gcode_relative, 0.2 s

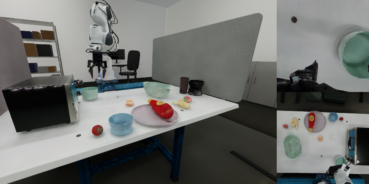R 257 -129 165, 1 -7 -100, 21 -98 7, 84. Camera 1279 -272 325, -86 43 -27, 45 89 0

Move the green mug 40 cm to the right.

M2
